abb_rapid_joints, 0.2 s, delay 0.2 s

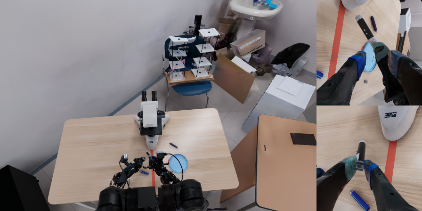R joints -4 18 -41 91 43 -19 -6, 287 1 119, 77 40 -50, 19 -88 -43, 12. L joints 13 -26 18 100 -85 7 25, 270 48 140, 63 -61 -47, 15 -50 85, 29. Camera -114 -37 1285, 56 -3 -83, -9 -100 -2
T_ROB_R: MoveAbsJ [-3.9,18.3,-40.7,90.9,43.2,-18.8,-5.7], vmax, fine, tool0;
T_ROB_R: g_MoveTo 12.2;
T_ROB_L: MoveAbsJ [13.3,-26.1,18.4,100.0,-84.5,6.9,24.8], vmax, fine, tool0;
T_ROB_L: g_MoveTo 28.8;

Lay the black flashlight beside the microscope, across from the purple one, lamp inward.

T_ROB_R: MoveAbsJ [-3.9,17.8,-40.5,90.6,43.5,-18.6,-5.7], vmax, fine, tool0;
T_ROB_R: g_MoveTo 0.0;
T_ROB_L: MoveAbsJ [9.6,-16.9,13.2,99.3,-87.8,24.8,31.9], vmax, fine, tool0;
T_ROB_L: g_MoveTo 30.2;
